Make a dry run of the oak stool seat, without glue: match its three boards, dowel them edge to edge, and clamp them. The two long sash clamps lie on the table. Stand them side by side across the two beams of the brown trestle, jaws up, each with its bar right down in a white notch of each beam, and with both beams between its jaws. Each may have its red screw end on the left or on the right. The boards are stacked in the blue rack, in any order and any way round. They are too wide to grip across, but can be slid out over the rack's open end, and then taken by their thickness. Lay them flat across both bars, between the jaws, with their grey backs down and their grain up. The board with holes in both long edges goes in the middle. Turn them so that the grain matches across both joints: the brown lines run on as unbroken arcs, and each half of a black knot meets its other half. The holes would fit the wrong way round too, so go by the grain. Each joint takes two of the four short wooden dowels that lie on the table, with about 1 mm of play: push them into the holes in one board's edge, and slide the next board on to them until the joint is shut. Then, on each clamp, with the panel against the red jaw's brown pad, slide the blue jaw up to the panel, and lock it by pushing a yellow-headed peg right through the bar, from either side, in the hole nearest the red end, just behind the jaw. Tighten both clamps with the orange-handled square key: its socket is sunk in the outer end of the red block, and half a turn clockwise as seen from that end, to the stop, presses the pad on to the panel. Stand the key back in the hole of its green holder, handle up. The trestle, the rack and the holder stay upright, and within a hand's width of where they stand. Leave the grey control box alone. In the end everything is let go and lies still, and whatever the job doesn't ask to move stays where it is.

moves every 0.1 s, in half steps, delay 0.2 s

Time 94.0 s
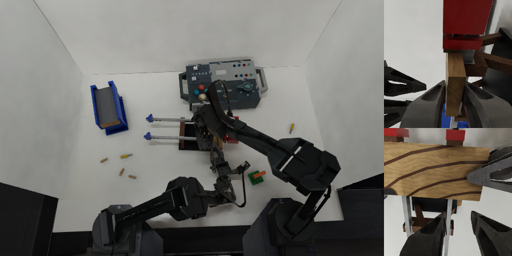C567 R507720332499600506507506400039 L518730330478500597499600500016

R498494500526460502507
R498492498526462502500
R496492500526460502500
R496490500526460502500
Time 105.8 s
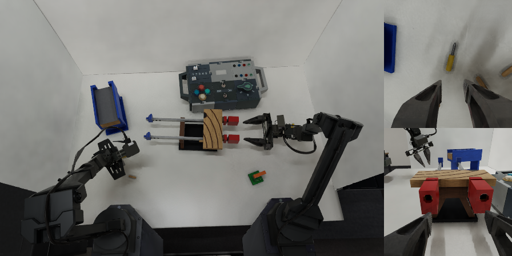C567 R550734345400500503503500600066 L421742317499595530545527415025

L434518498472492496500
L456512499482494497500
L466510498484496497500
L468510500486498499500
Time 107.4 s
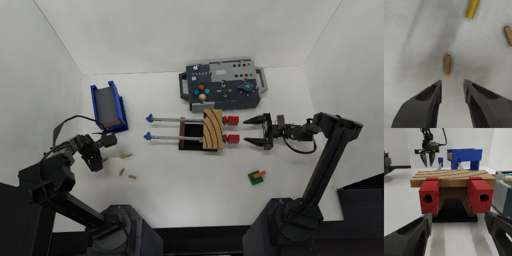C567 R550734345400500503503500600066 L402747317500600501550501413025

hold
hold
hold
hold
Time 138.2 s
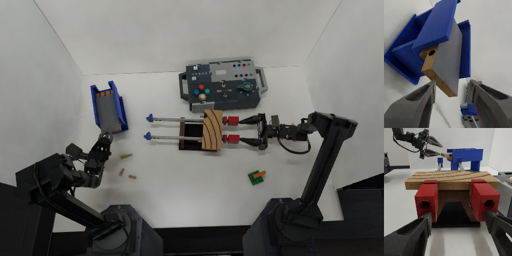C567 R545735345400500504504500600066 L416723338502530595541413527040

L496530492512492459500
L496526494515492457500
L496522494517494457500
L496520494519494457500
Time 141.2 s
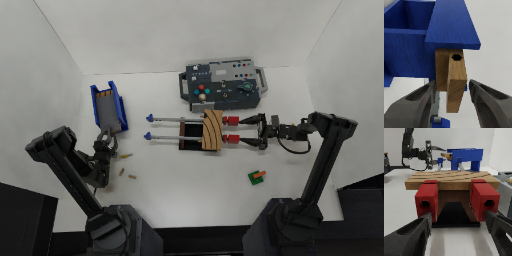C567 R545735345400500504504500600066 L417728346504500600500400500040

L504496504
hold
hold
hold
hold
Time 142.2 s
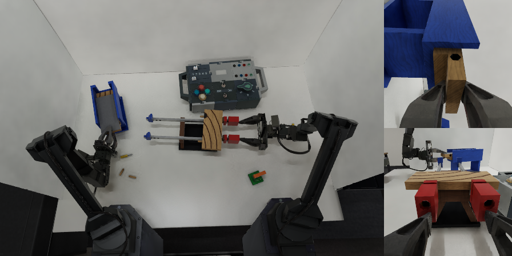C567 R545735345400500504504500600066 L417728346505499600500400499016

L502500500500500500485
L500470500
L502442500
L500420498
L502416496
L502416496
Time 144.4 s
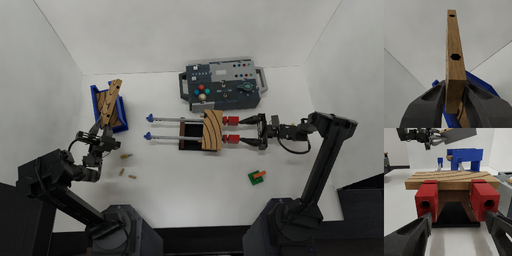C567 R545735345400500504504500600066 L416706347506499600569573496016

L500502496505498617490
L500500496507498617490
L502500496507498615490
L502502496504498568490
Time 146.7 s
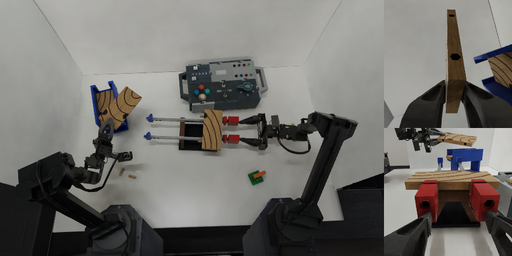C567 R545735345400500504504500600066 L424705344518502598462592505016

R528486500 L565496490494528494490
R554474499 L571496486492530492490
R554472501 L563494488494526494490
R534480504460502502475 L567494486494528494490
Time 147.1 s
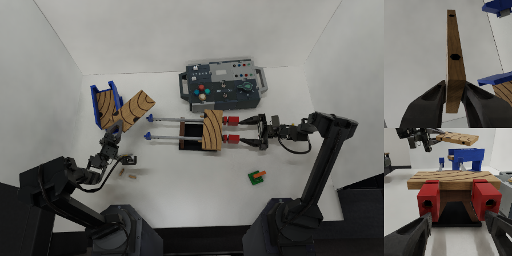C567 R548733344400500502502501600066 L436705342535505594469595507016

R512488503418500501475 L577496483492532492490
R502490504434498500486 L561496488496526494490
R502492504432500502500 L565496488494528494490
R502492506412500503500 L573494486494532492490
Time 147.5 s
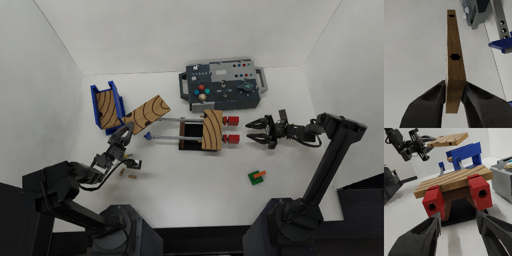C567 R552732344400499504503532595043 L446704340548506587474596507016

R502492506434500502500 L559494491496526494490
R502494506430500502500 L563492492498528494490
R502494508412500501500 L571490492497532490490
R502494508434500500500 L558490493498526494490
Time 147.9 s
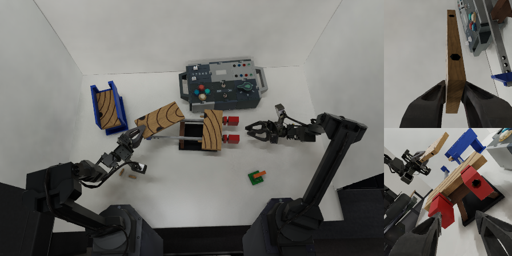C567 R552732344400499504502577563042 L457704337563507578482598506016

R500466506468498500500 L554492493498524494490
R496436504486498499500 L554492495498524494490
R492418502490496499500 L560492494496526492490
R490412497490496499500 L565492492496528492490
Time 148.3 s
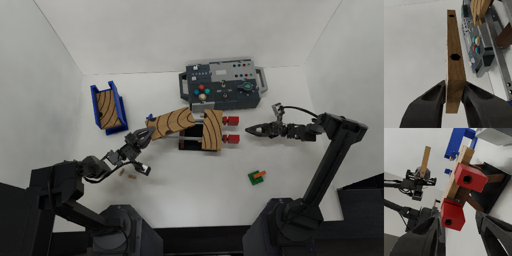C567 R553728344400500504501594533042 L467704335574506567488599505016

R490412495488496499500 L565492492496528492490
R490412495490496499500 L563492490498528492490
R483416491488496501500 L569490490497530490490
R473416486486494501500 L575490488497532490490
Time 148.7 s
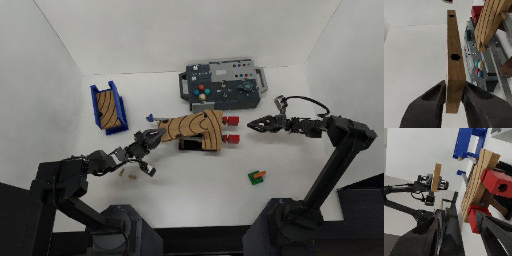C567 R552715343400501501501597525042 L476703332583504555493600503016

R475434488490494501500 L563490492498526492490
R459454480490496499500 L536492496500516496490
R450470473488496499500 L516494503502506498490
R448476473488496499500 L508496504
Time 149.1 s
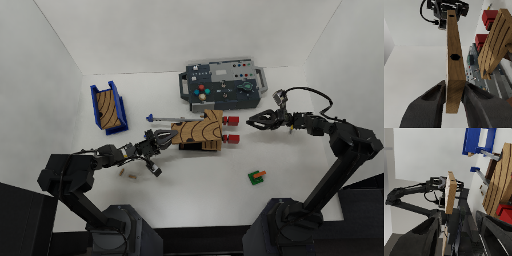C567 R547702340400500498500599514042 L487702330591501540499600500016

R453490477490498501500 L506494506
R463502482494500500500 L506494506
R471506486494500500500 L506494506
R475504488 L506494504
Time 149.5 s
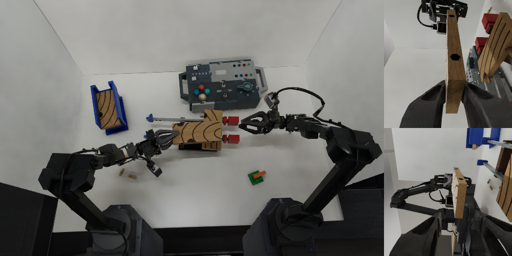C567 R539701336400500496500600506042 L487702330592501540499600500016

R480502493498498500500 L504498502
R482502493
R484502493498500500500
R484504495
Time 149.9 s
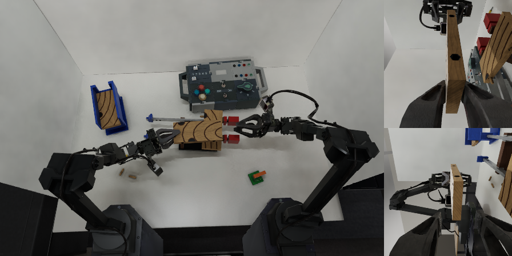C567 R536702334400500495500600503042 L488702330592500540500600500016

R482502495498500502500
R486502495
R490502497
R496502500
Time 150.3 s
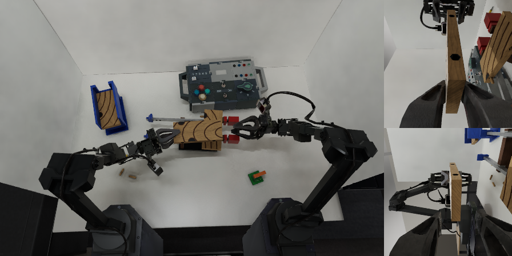C567 R533702332400500495500600501042 L488702330592500540500600501016

hold
hold
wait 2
R476502499500498498500
R458500498
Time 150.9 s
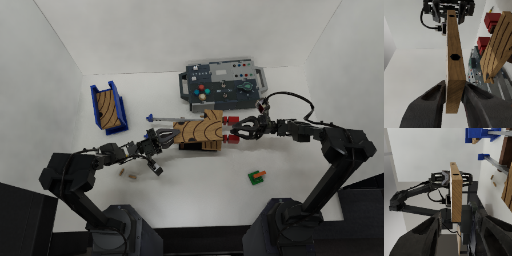C567 R533702332400500495499600501042 L488702330592500540500600501016

R464500496
R468500496500498500500
R472498500
R470498498
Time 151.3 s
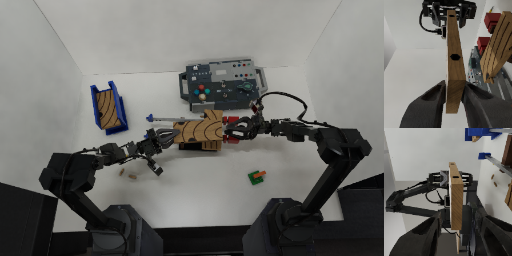C567 R526703332400500494500600501042 L488702330592500540500600501016

R478498499
R482500499
R484500499
R484500499
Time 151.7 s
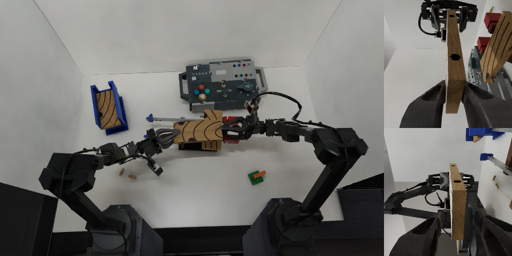C567 R522703332400500494500600501042 L488702330592500540500600501016

R484500499
R484498499
R484498499
R490500499
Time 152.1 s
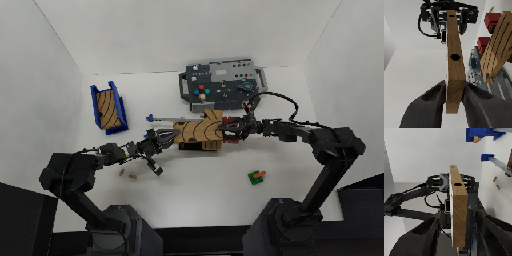C567 R519703331400500494500600501042 L488702331592500540500600501016

hold
hold
hold
R500500500500498500460
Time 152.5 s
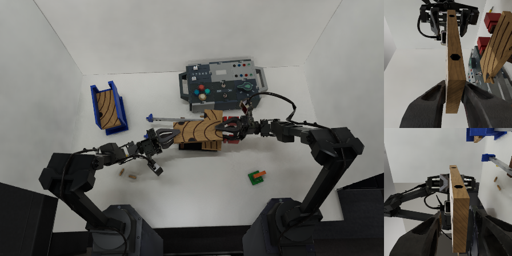C567 R518703331400500494500600501042 L488702331592500540500600501016

R500500500500498500460
R500500500500498500473
R500500500500500500485
R500500500500500500485
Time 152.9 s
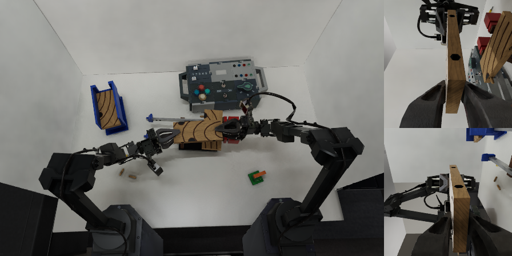C567 R518703331400500494500600501016 L488702331592500540500600501016

R500500500500500500485
L500500500500500500525
L500500500500500500525
L500500500500502500520
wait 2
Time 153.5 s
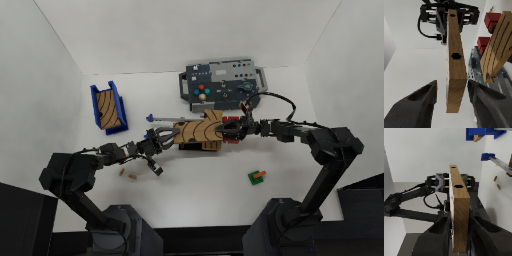C567 R518703331400501493500600501016 L488702330592500540500600501039

hold
hold
L477502491
L459502484
L451500481
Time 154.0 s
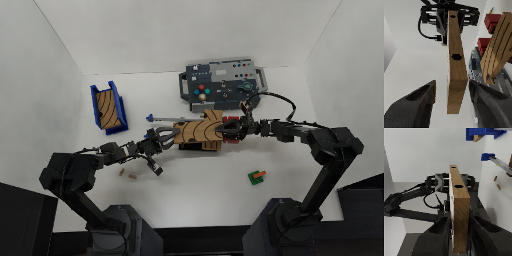C567 R518703331400500493500600501016 L488701330592500539500600501039

L467502482
L475502481
L477502481
L475502482
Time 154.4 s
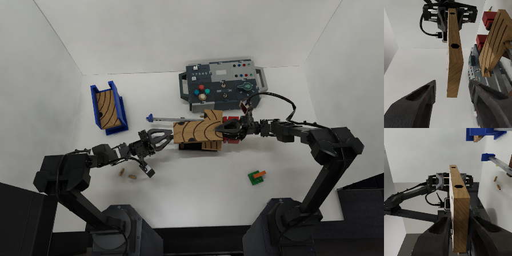C567 R518703331400500493500600501016 L481701328592500538500600501039

L477502485
L481502487
L483502487
L483502485
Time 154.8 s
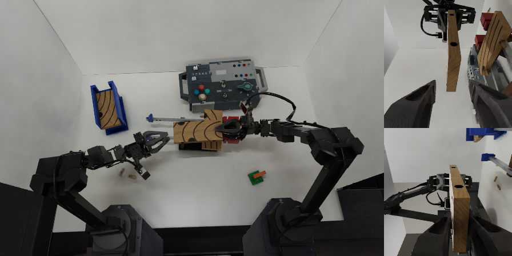C567 R518703331400500493500600501016 L477701327592500539500600501039

L483502485
L489502487
L494502492
L498502492
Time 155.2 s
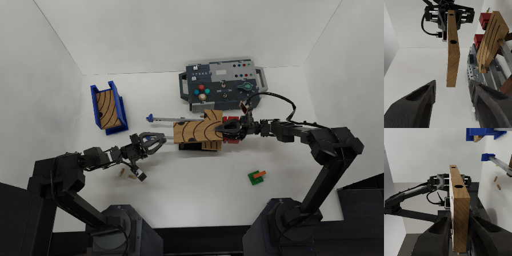C567 R518703331400500493500600501016 L474701326592500539500600501039

L500502492
L500502492
L500502492
L498502496
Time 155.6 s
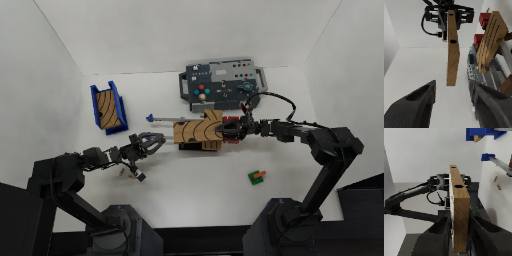C567 R518703331400500493500600501016 L474701325592500539500600501039

hold
hold
hold
hold
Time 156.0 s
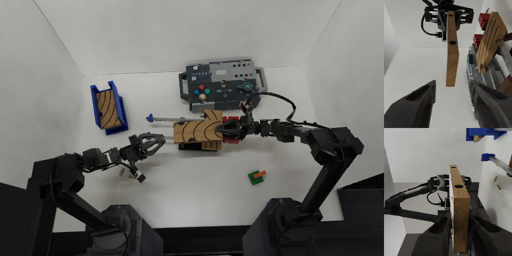C567 R518703331400500493500600501016 L474702325592500539500600501039

R498500502500516500490 L502500504503490512528
R496502504500532500490 L501500510506482526528
R494502500500540500490 L501500514508478535516
R492502498500542500490 L505500514506478534500
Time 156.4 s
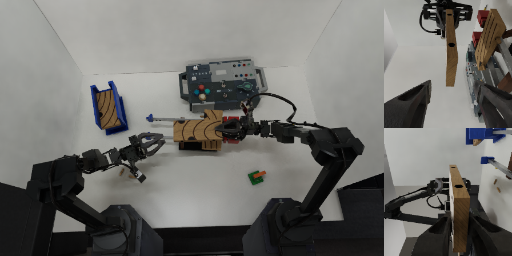C567 R518703332400500502500600501016 L474701326589505544493600503065

R490504497500544500490 L505500516504476534500
R488506497498544500490 L505500518502474534500
R488508495498544500490 L505498520500472532500
R486508495498544500490 L505498522498472532500
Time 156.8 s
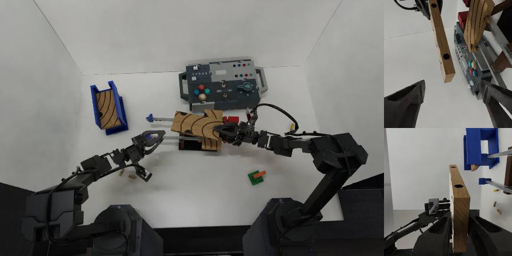C567 R516704333404500529500600501016 L474701328579522558470595504067

R486512495498546500490 L503498524492470528500
R484512495498546500490 L503498524488468525500
R484514493498544500490 L504494528485468523500
R484516493498544500490 L506488532483466519500
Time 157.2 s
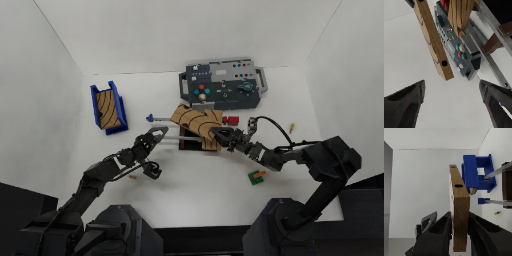C567 R513705333414500552501600500016 L474701331564536568454589497067

R482520495498544498490 L506486534479466517500
R482526495498546498490 L506486532477468513500
R478528493498546498490 L506482530475468511500
R474522496498546498490 L508484529475470511500
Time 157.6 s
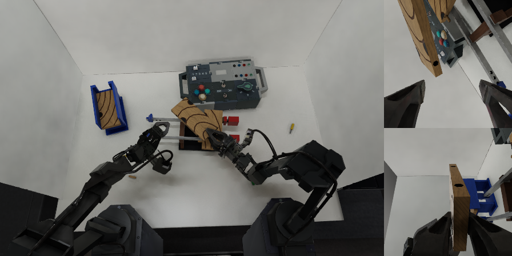C567 R509707333434500575500600500016 L473702335541554574446579472067

R472524496498544498490 L510486527472470506500
R472526496498544498490 L513488525468470502500
R470526496498546498490 L513486523468470502500
R466526494500546498490 L515486521468472502500
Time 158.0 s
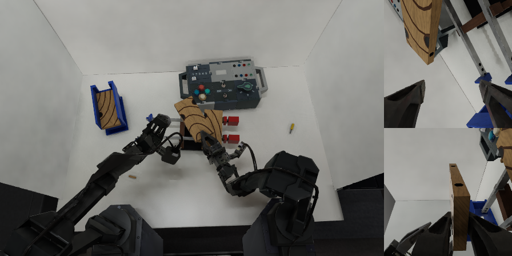C567 R504710332458500591500600500016 L472701339523568569449569449067

R460528494500544498490 L515484519468472502500
R460528494500544498490 L515484519468472500500
R462534494500540498490 L515482519470474500500
R464536494500536500490 L515482519470474500500
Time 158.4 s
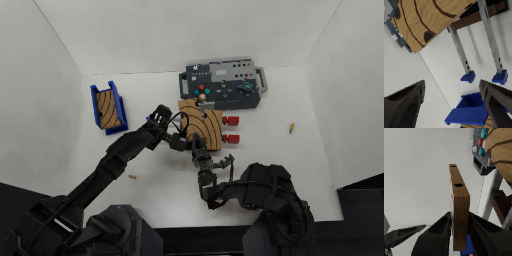C567 R499713332482501598500600499016 L472701341511581558457556429067

R476540495500522498490 L513484517472478498500
R486540497500512498490 L513482517478482497500
R492534500 L511484515484486497500
R492528500 L509484515488488497500
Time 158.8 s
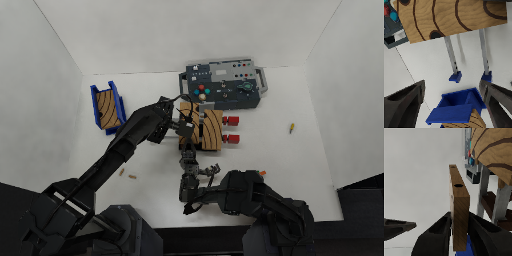C567 R494720331502502600500600498016 L473701342502591542468541414067

R492518500502500498490 L507484514492492498500
R494508500 L507482516484488497500
R494502500 L507480518476482497500
R494500498 L507480520468478496500
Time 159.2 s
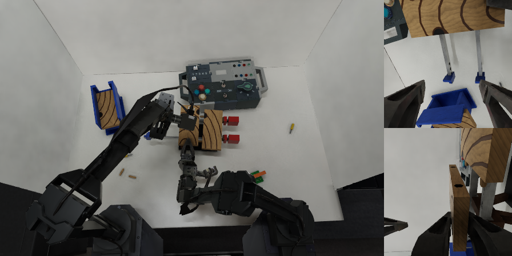C567 R494724331504502600500600498016 L474701343500594533475532409067

R494500498 L509480521466478494500
R494500498 L509482519466480494500
R496498500 L509480519466480492500
L509480515478486495500
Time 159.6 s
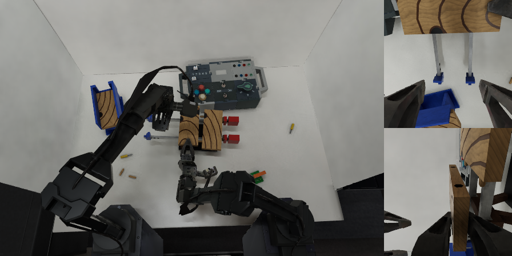C567 R493724331504502600500600498016 L474701345498600510489509401067

L507482510492494496500
L510482509
L510482509
L508482508
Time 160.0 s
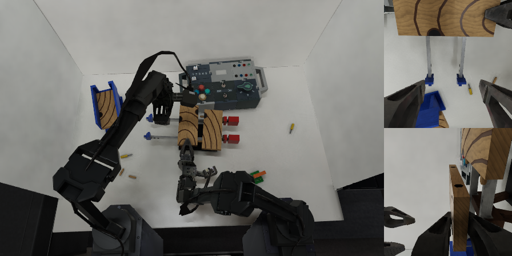C567 R493724331503501600501600499016 L474701345499600499495499400067

L508482508
L506486506
L504492504
L502496500
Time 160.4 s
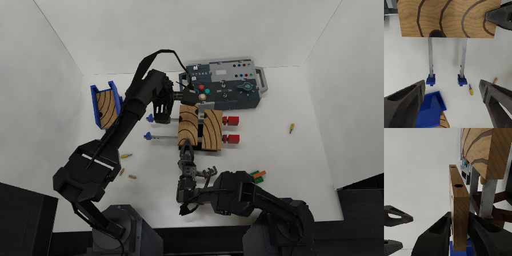C567 R493724331503501600501600499016 L474699346500600500495500400067

L502498500
hold
R498512498
R496522498
R494524498
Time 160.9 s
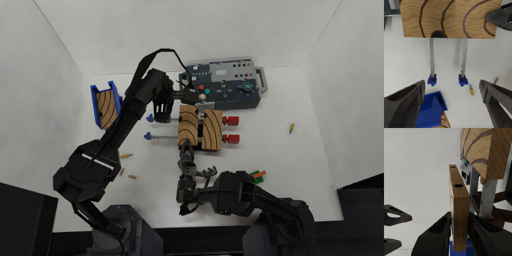C567 R493725331503501600501600499016 L475699347501600500495500400067

R494516500
R496512500
R498512502
R498514502
